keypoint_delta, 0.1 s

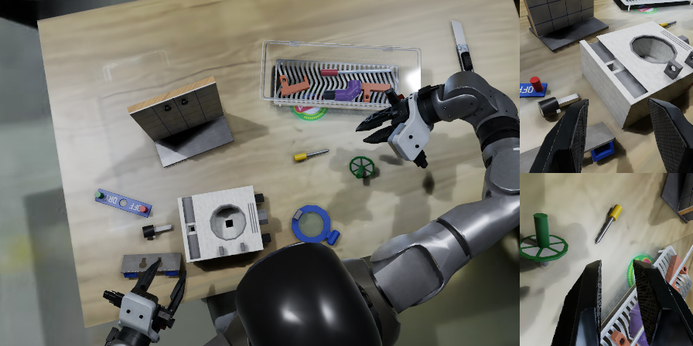R 181 841 211, -74 65 -17, -61 -53 59, 21. L -145 840 -19, 36 39 85, 93 -7 -37, 42. Camera 931, 0 99 17, 100 0 0

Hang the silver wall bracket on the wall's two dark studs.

R500500500502503497497498502 L506512485485504512473503503
